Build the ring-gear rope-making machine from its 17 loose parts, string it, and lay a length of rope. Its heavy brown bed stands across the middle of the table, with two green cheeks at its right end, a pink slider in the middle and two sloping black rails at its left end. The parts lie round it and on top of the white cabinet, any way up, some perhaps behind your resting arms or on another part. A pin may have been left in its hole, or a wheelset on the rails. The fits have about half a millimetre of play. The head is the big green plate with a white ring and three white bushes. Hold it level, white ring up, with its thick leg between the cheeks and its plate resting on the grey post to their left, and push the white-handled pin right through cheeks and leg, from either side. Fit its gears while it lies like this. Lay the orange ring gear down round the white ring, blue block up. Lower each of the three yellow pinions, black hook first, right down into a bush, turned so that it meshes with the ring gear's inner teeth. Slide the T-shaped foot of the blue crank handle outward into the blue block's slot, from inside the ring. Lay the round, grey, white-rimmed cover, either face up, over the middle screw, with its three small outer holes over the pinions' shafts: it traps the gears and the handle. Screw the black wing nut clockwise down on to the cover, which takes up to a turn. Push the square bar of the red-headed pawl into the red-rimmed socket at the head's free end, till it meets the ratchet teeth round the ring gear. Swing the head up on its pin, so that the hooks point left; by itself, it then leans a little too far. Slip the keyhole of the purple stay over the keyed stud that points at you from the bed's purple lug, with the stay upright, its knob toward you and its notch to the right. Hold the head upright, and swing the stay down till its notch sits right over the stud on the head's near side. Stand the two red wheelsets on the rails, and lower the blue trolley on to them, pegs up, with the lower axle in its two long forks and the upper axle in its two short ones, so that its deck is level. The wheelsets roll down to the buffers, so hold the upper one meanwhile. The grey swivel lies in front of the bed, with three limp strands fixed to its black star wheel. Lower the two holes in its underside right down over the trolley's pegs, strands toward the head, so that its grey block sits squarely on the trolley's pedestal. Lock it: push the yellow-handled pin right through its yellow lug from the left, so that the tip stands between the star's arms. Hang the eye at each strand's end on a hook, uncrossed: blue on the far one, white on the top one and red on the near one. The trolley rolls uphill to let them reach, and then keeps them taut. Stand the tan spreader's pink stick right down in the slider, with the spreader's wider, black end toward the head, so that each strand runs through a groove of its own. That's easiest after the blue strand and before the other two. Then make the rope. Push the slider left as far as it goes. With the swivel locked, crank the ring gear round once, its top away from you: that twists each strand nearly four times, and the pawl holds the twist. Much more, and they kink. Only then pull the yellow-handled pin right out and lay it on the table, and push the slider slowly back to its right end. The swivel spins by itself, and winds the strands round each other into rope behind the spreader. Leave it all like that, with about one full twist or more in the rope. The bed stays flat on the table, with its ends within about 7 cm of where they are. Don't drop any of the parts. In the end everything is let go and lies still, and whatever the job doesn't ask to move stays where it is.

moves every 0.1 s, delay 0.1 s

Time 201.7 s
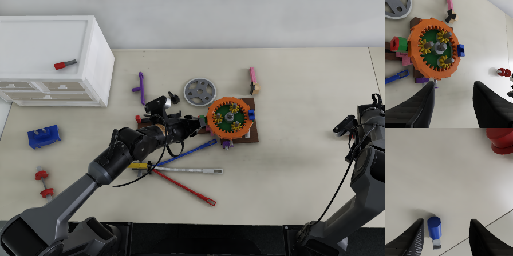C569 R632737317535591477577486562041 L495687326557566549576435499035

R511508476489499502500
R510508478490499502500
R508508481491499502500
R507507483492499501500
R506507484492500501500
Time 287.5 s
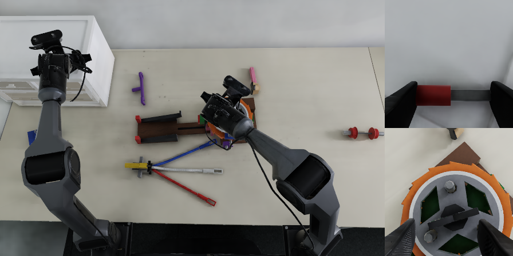C569 R519715349521588542579511439047 L390690378466575557591511540065

R500500500500500500495 L500465491
R499496499500493497500 L501475492
R498493498501485494500 L501483494
R497490497502479491500 L502491497
R496488497503477489500 L502494498
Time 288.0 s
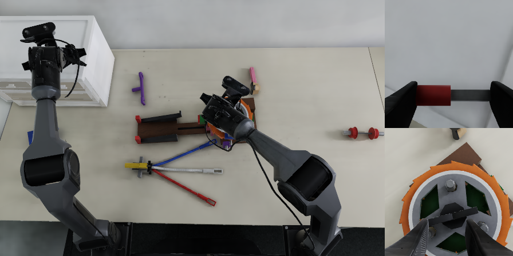C569 R519714348519588543583508446033 L390682377465575556591512540065

R497487498503476489500 L502493498
R497487498503476488500 L502493499
R497487499503476488500 L501494499
R497488498504477488500 L501495499
R497488498504477488500 L501497500
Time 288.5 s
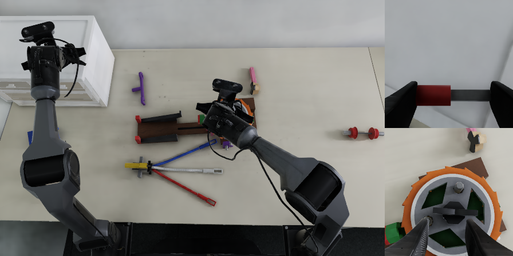C569 R518710346516585551597497474033 L390681377466575556591511540065

R497488498504477488500 L500499500
R496488497504476487500
R496488497504476487500
R496488497505477487500
R496488497505477487500
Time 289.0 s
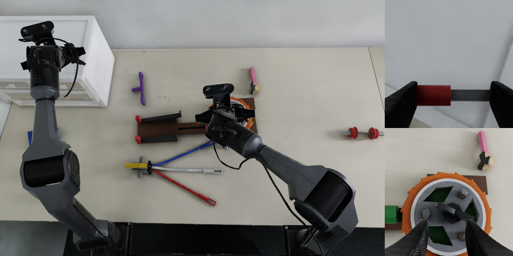C569 R517705344511581558598483505033 L390680377466575557591511540065

R496488497505478487500
R496488496505478486500
R496488496505478486500
R495488496505477486500
R495489496506478486500
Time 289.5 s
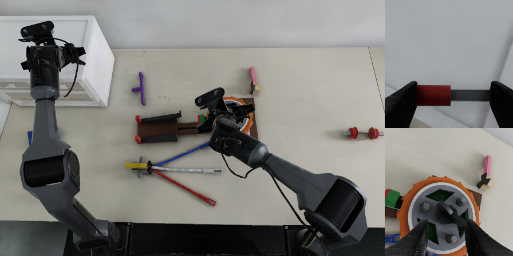C569 R516701342506576564589466532033 L390680377466575557591511540065

R495489495506478486500
R495489495506478486500
R495489495506478486500
R495489494506478486500
R495490494507479485500
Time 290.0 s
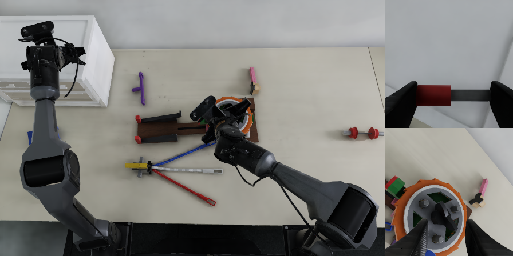C569 R514698339499572569569450553033 L390680377466575557591511540065

R495490494507479485500
R495490494507479485500
R495490493507479485500
R495490493508479485500
R495491493507481487500 L515500499501502495490
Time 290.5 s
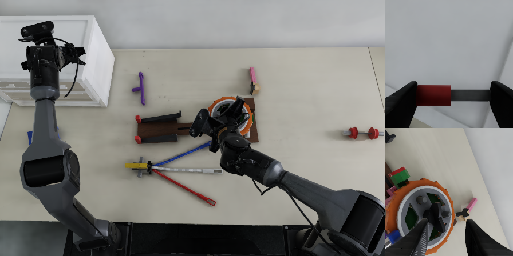C569 R513694336493568573541435564033 L390680377466575557591511540065

R495492494507484489500 L531499497502505491490
R495493495506486490500 L542499496502506488490
R496495497504490493500 L534498498502505491490
R496495497504490493500 L535497497502506491490
R496495496505489492500 L538497495502506489490
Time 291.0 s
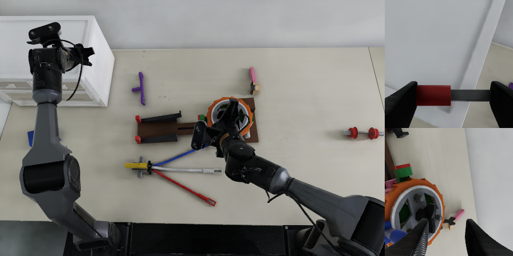C569 R512692333487565575519427566033 L400680375477577560593500536065

R496494495506487490500 L545496493502507487490
R497495497505490493500 L535496496502505490490
R497495497505490493500 L535496494502505490490
R496495496505489492500 L538496492502506489490
R496494495506488491500 L544495490502507488490
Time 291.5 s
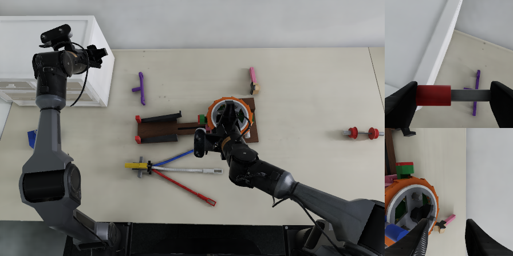C569 R512691332483562576503423564033 L414679373493578562594485530065

R496495496505491493500 L534495493502506491490
R496495496505491493500 L534494493502505490490
R496495495505489492500 L536494491502506489490
R496495494506487490500 L543494488502507487490
R497496496505490493500 L533494492502505490490
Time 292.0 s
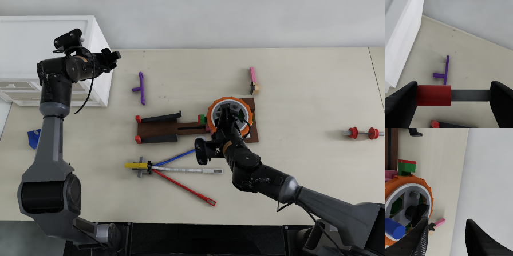C569 R511690329479560577487420559033 L429677368509577563593470523065

R497496496505490493500 L533495490501505490490
R496495495506490492500 L536497488500505488490
R496495494507488491500 L542497485500506486490
R496495493507487490500 L545497484499507485490
R496495493507487490500 L544498483499506485490
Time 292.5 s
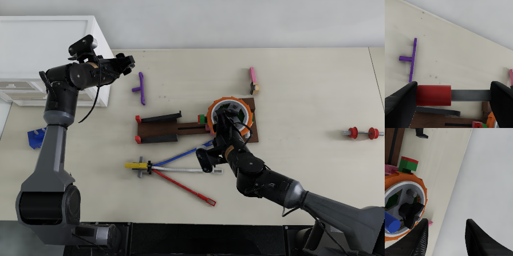C569 R510689327475558577470419551033 L443676363526574561588455517065

R496495494507488490500 L540499484498506486490
R496496496506491493500 L529499489499504490490
R497497496505492494500 L523499491499503492490
R497497496504493495500 L520499491499503493490
R497497496504493495500 L519500491499503493490
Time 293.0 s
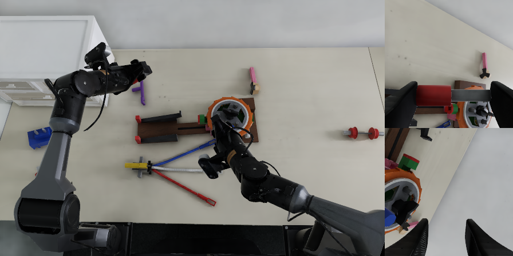C569 R510688325471556578456420541033 L456676357541571557581443514065

R497497497504494495500 L518500492499502494490
R497498498504495496500 L515500494499502495490
R497498498503495497500 L513499495499502495490
R497498499503496497500 L511499495499501495490
R497497499503496497500 L511500495499501496490
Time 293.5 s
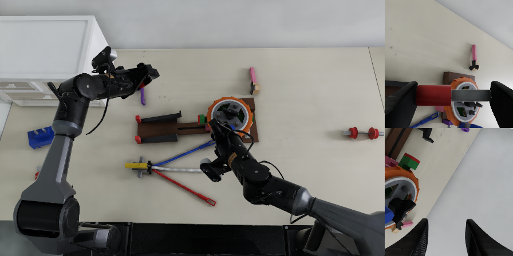C569 R509687323468555577450421535033 L461676354547569555577437513065

R498498499503496497500 L512500495499502496490
R498498499502497498500 L510500496500501497490
R498498499502497498500 L507499497
R498498500 L505499499
R498498500 L503499500
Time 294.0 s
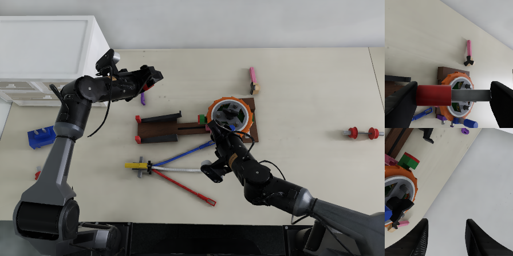C569 R509687323467554577447422532033 L464676353550568553575435513065

R498499500 L503499500
L503499500
L502499500
hold
hold
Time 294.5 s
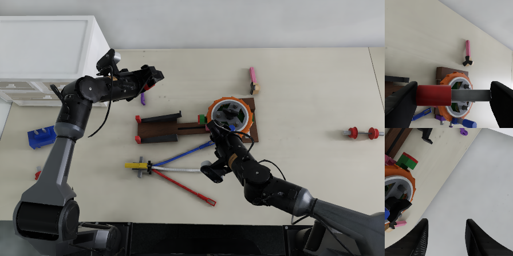C569 R509687323467554577446422531033 L464676353551567554574434513065

R500499497502496496500 L513502491497502494490
R499498493505492493500 L526504483494503489490
R499498492506490492500 L529504482494504488490
R499498491507489491500 L532505480493504486490
R499498491508488490500 L533505478491503485490
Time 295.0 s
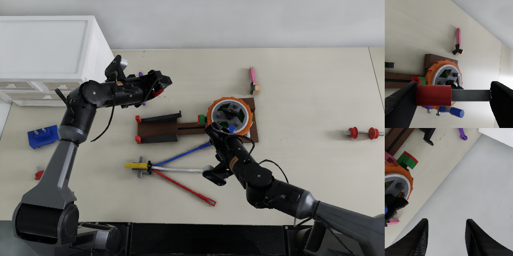C569 R508686321464553577438425522033 L472677348559564548567427515065

R499499492507490491500 L527504482493503487490
R499499491508488490500 L527505480491502486490
R499499490509487489500 L529507477489502485490
R499499492507490491500 L522506482492501488490
R499499491507489491500 L523507481490501487490
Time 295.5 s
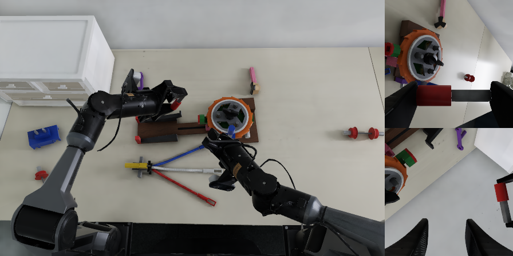C569 R508686317458550576426433503033 L484680339573557539552418524065

R500499490509488489500 L525508479488501486490
R500499487511485487500 L528509474485500484490
R499499487511485487500 L527509473485500484490
R499500491508489491500 L518505482489499488490
R500500492507490492500 L515505484490499490490
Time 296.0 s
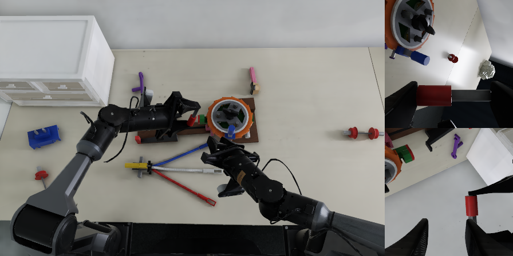C569 R507685313451547573418446481033 L493684330583548530535415539065

R500500492507491492500 L513504485491499491490
R500500492508491492500 L513505484491499491490
R500501494506494494500 L510503488493500493490
R501501497503497497500 L508503490494500494490
R501500499 L507502491494500494490
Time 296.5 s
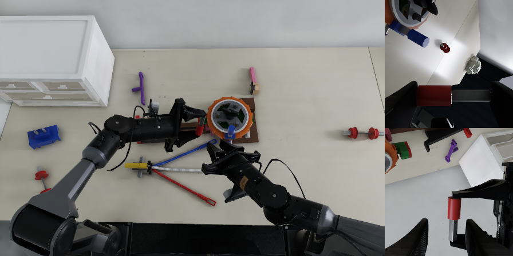C569 R507685310447546572417456466033 L498686325586542528524417551065

L506503491494499495490
L506503491495499495490
L506502491495500495490
L506502491495500495490
L505501492496500496490
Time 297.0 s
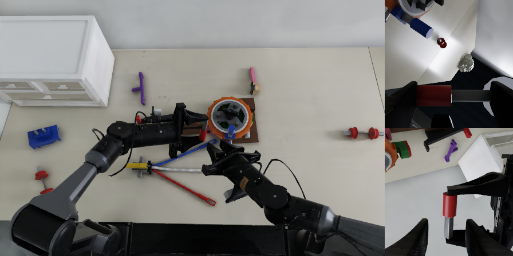C569 R507685310447546571417457465033 L500688322588539527517420558065

L504501494497501497490
L502499497
L502499498
L502499497
L502499497
L501500498
L501499498
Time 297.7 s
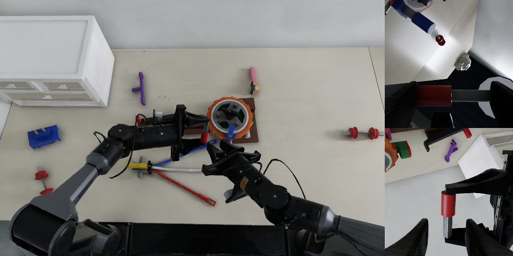C569 R507685310447546571417457466033 L501688321589537527514422560065

hold
hold
hold
hold
hold
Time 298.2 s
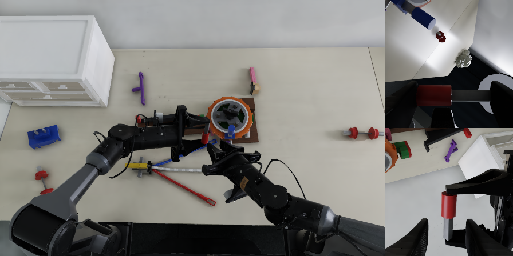C569 R507685310447546571417457466033 L501688320590536525515422560065

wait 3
R494504507500501499500
R490507512499502498500
R487508514499503498500
R487505514
R488504513
R490503512
R491503511
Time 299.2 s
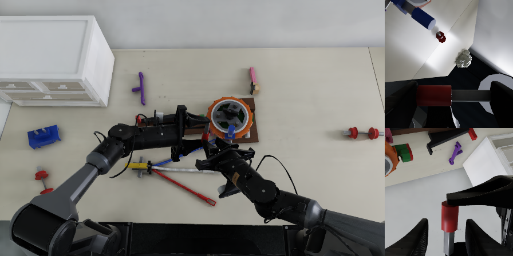C569 R504688313450548572415459468033 L501688320590536525515422560065

R492501509
R492501509
R492502510
R492502510
R493501507
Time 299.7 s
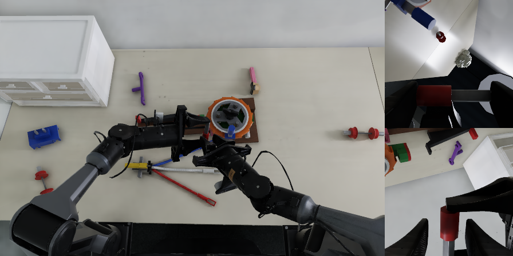C569 R502690316450548572415459468033 L501688320590536525515422561065

R494499505
R496499504
R496499504
R496499504
R496499503
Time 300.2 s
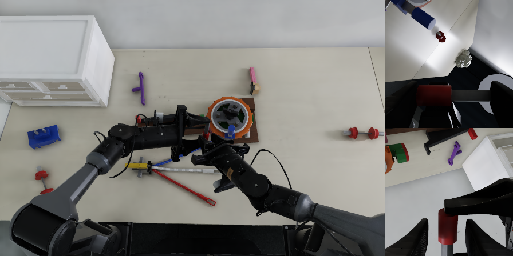C569 R501690317450548572415458468033 L501688320590536525515422561065

R497499503
R499500502
R499500501
hold
R500500500500500500466
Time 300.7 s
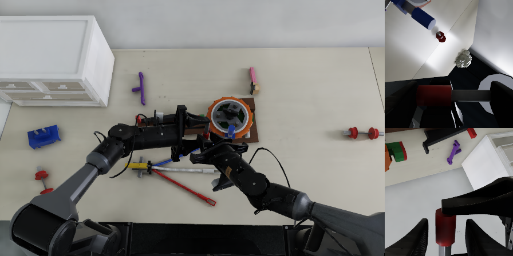C569 R500690318449547572415458468033 L501688320590536525515422561065

R500500500500500500466
R500500499500500500481
R500499499500500500483
R499499499500500500483
R499499499500500500483
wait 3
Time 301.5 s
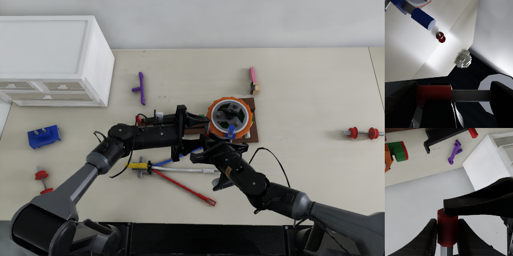C569 R500690318450548572415458468017 L501688320590536525515422561065

hold
L500501500500500500514
L500501500501500500514
L500501500501500500512
hold
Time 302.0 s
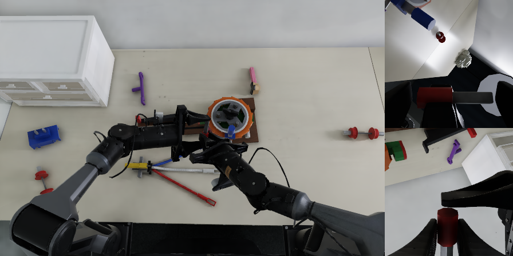C569 R500690318450547572415458468017 L501688320590536525515422560078

R502502500
R502502500
R502502500
R502502500
R502502500
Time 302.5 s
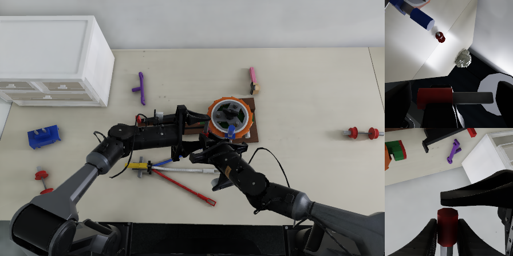C569 R500690318450547572415458468017 L501687320590536525515421560078

R501502500
R501502500
hold
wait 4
L488495497
L475490494499500501500
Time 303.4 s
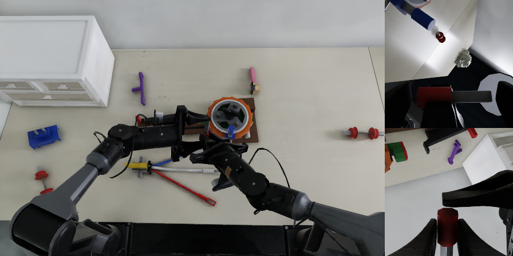C569 R500690318450548572415458469017 L501688320590536525515421560078

L466493490503501507500
L464499487508503513500
L466508487512504518500
L468513490513504520500
L468514492513504520500
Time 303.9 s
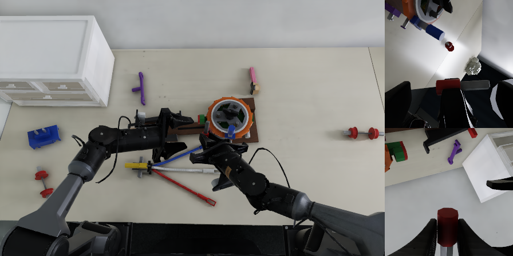C569 R500690318450548572415458468017 L488687318585545528525419553078

L467514494513504521500
R494501507496505504490 L466513496513504521500
R488503514492510508490 L465513496513503522500
R483504520489515512490 L463512497513503522500
R481504522488517514490 L461511498513502523500
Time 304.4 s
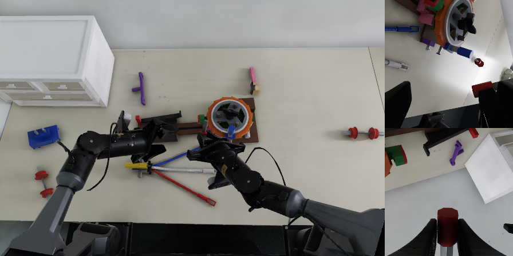C569 R498692320452549573415454475017 L475693316571562533550422538078

R482505523488518514490 L460509499512502523500
R483507523488519514490 L459508500512501523500
R484509522488519515490 L457507500512501523500
R484510522488519515490 L457506500511500523500
R484512522488519515490 L455503501511500524500
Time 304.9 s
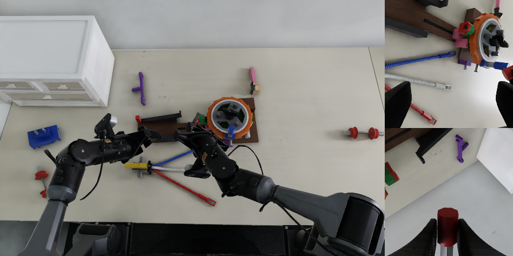C569 R490696328461554575421439503017 L460697315553574541572435525078

R485513521488519515490 L455502501511500524500
R486515520489520515490 L453500500511499525500
R486517520489520514490 L453498499510499525500
R486519520489520514490 L453495499509499525500
R487520519490520514490 L453494499509499525500
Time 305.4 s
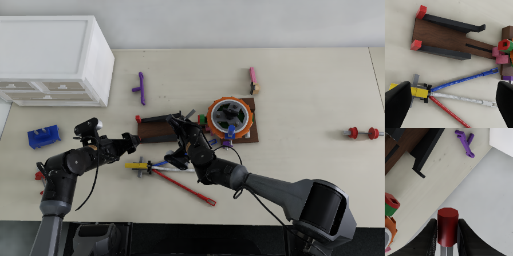C569 R484705336471559575437429532017 L443698314528582550589459518078

R488521518490520515490 L453492497509498525500
R488522517490520515490 L452489496509498525500
R489524516490520514490 L452487495508498525500
R489525516491520514490 L453485494507498525500
R490527515491521514490 L468489497505498518500
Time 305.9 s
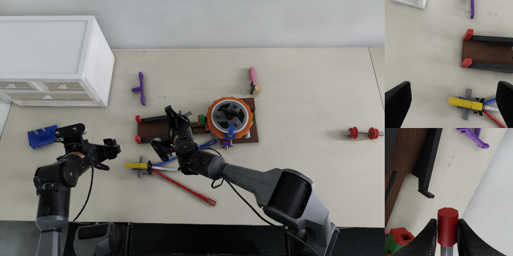C569 R479716342481565574461426555017 L425696312501581558598487516078

R491527514492521514490 L482492499504499510500
R495517510494515510490 L491494501503499505500
R497514508495513509490 L496495502503499502500
R497513508496512508490 L497495502503499502500
R497513508496512508490 L497495502503499502500
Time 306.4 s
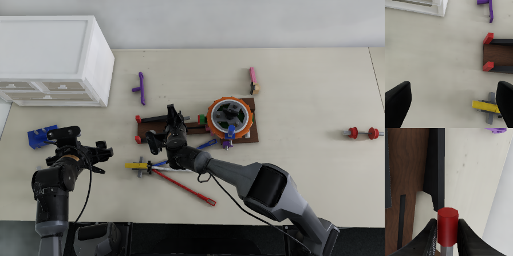C569 R476727345489569571484428568017 L419695311492580559599498516078

R498510507497509507490 L497496502503499501500
R503505505498506505490 L498497501
R506500505499504504490
R508498504499503504490
R509499503499502503490
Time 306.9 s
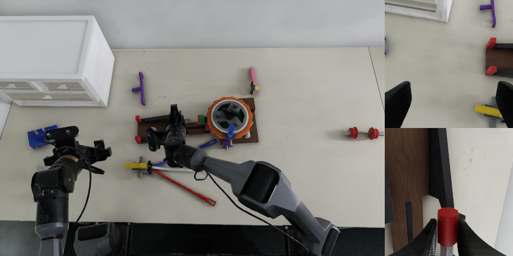C569 R477732347493571570494430571017 L418693311490578561599499517078

R508496504500501503490
R506492504501500504490
R502490504501499504490
R499490503501499504490
R497490503501499503490
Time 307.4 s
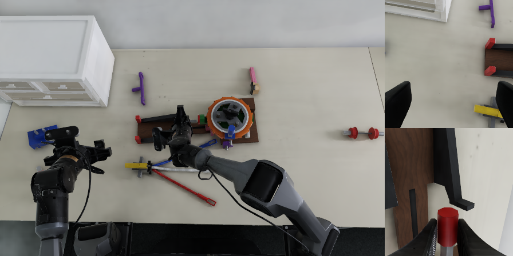C569 R482734347495572569496431572017 L418693312491578562599498517078

R497490503501499503490
R497490503501499503490
R497490503501499503490
R497492502
R498495501
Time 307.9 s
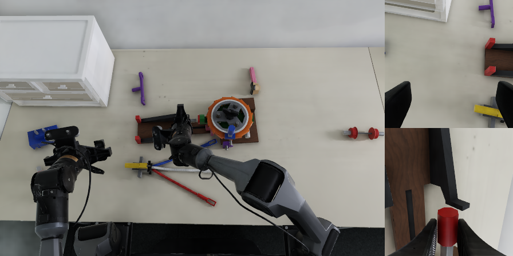C569 R481732347494572569497430572017 L418693312491578562599498517078

R499498501
hold
hold
hold
hold
L509500513497505499460
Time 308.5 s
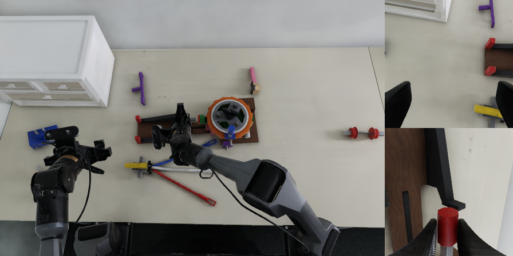C569 R481732348493571570497430571017 L418693312491578562599498517078

L518501525494511497460
L518499526494511497467
L521502528494512496486
L524505530492513495495
L523505526493513495500
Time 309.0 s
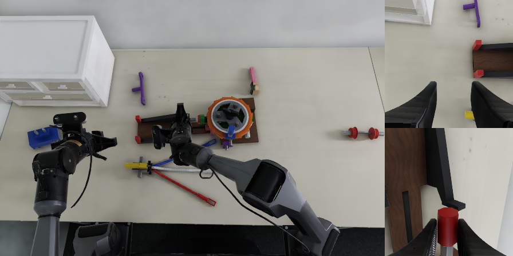C569 R481732348493571570497430571017 L423694320500582557600496506030

L525506527493514495500
L528508528493514495500
L527509527493513495500
L528511526493513495500
L530513527493514495500
